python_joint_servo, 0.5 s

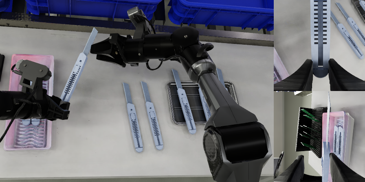R joints 5 109 -87 69 62 -21, 431 -66 223, 25 85 -46, 8 -50 -86, 31. L joints -30 90 -57 -46 28 30, 324 27 151, 33 -58 -74, -51 -77 38, 21. Camera 5 0 875, 43 -20 -88, -10 -98 18
right.servo_j([0.095, 1.911, -1.515, 1.207, 1.085, -0.368])
right.gripper.move(0.031)
left.servo_j([-0.527, 1.568, -0.997, -0.797, 0.497, 0.517])
left.gripper.move(0.021)

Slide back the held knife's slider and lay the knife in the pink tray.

right.servo_j([0.106, 1.908, -1.477, 1.215, 1.059, -0.417])
left.servo_j([-0.526, 1.576, -1.002, -0.860, 0.485, 0.537])
left.gripper.move(0.000)
